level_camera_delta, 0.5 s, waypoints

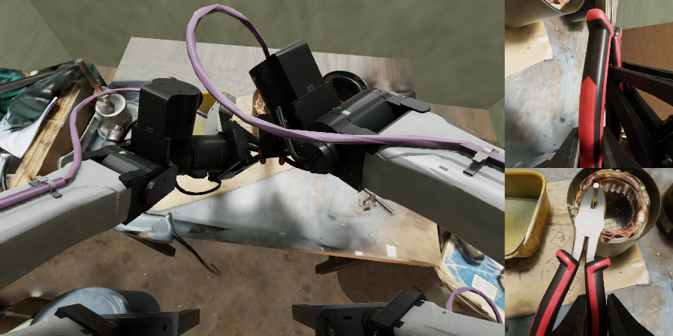R 63 397 268, -6 79 60, 99 -3 14, 14. L 28 405 229, 82 48 32, 51 -86 -2, 12. Camera 573, 2 90 44, 100 -2 0

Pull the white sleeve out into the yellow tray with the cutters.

R504496494499501502486 L503496496498504499488
